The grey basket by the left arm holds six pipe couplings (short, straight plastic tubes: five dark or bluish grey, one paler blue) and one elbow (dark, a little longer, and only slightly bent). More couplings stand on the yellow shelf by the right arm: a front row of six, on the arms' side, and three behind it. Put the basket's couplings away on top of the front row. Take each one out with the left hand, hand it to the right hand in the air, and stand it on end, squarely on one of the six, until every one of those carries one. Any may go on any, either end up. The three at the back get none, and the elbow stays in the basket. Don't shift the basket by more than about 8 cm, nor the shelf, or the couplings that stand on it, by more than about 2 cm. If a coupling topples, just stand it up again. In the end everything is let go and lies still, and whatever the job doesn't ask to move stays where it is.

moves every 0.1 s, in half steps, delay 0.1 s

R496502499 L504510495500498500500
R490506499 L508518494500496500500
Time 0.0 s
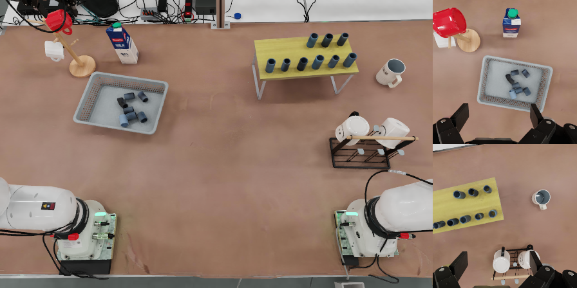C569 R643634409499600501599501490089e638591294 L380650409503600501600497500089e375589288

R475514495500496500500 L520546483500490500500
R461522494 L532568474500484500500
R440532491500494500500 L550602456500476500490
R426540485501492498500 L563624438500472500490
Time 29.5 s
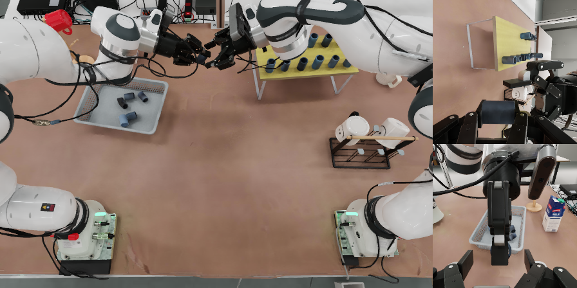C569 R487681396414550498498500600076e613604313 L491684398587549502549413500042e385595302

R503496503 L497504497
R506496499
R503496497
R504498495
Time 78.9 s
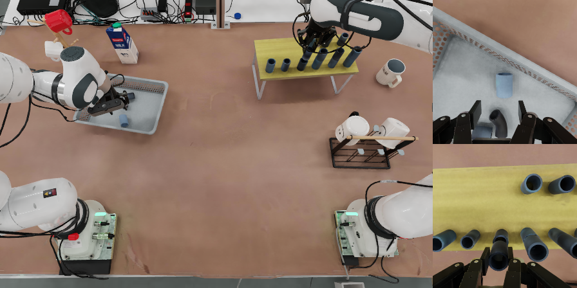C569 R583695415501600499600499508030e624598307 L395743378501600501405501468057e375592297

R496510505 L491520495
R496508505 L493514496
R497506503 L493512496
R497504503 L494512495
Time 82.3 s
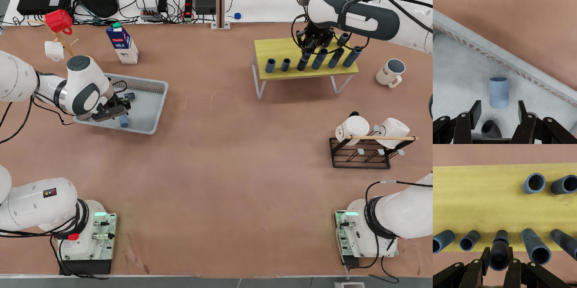C569 R583697415501600498600499509030e623599309 L393754377499600501406500466057e371596306

R500514503 L506544505
R501512506 L505532507
R499510507 L504520508
R498508509 L502514510
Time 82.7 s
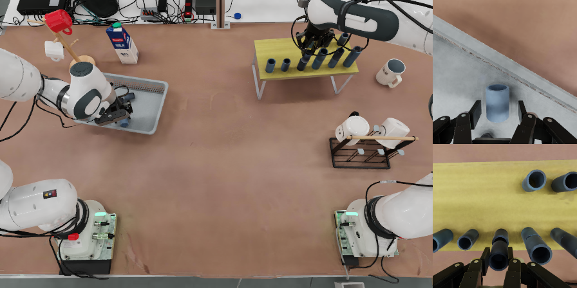C569 R583698414502600497600499509030e623599308 L394758376500600501406500466057e370599310

R498508509 L501510511
R499508507 L501510511
R501508506 L501510511
R501506506 L501510511
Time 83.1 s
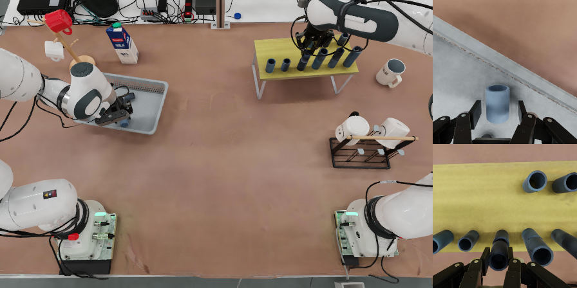C569 R583698415501600498600499508030e623599309 L394758376500600501406500466057e370599311

R502504504 L502510510
R502502504 L503510505
L503508503
hold
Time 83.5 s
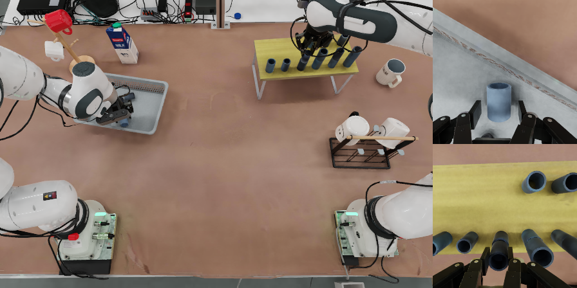C569 R583699415502600499600498508030e623599309 L394760377499600501406499466057e371600312

hold
L497496500
L497496500
L498496499
L498496499
L497496497
L497496497
L497496497
L497496497
L497496497
L497496497
L497496497
L497496497
L497496497
L498496499
L500496497
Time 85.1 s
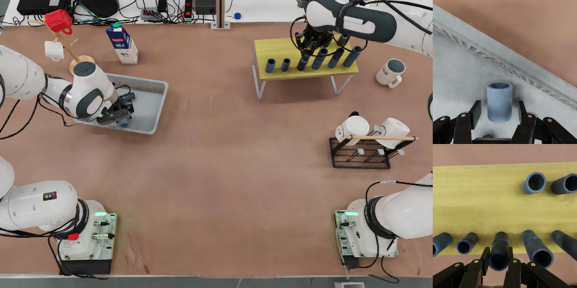C569 R583699416502600499600498508030e623599309 L394760377499600501406500466057e371600313

L501498496
L501498496
L501500496
L501500496
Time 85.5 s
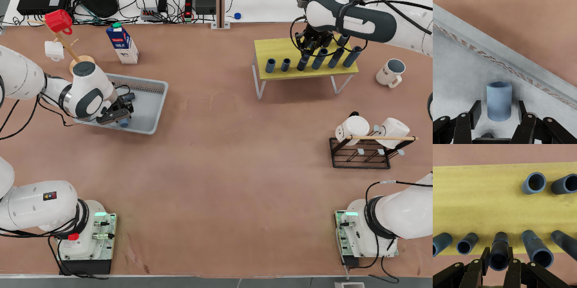C569 R583699416502600499600498508030e623599309 L394760377499600501406499466057e371600312

hold
hold
hold
hold
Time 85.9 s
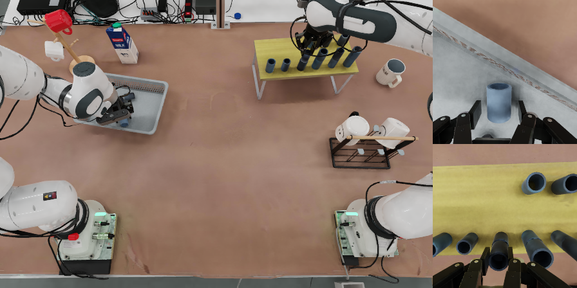C569 R583699416502600499600498508030e623599309 L394760377499600501406499466057e371600312

hold
R501498498500498500517 L500500500500500500460
R501498498500498500517 L500500500500500500460
R501498498500500500517 L500500500500500500460
R501498498500500500509 L500500500500500500461
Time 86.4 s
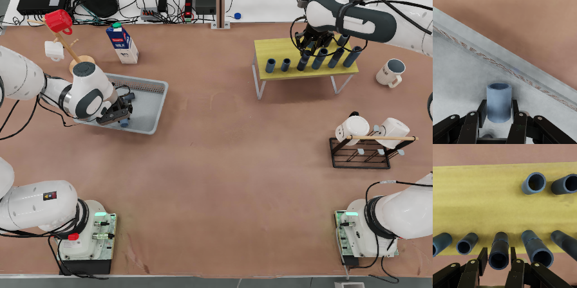C569 R583699416502600499600498508047e623599309 L394760377499600501406499466034e371600312

L500500500500500500467
L500500500500500500467
L500500500500500500467
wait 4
R500492500 L500490500
R500484500 L500480500
R500462500 L500450500
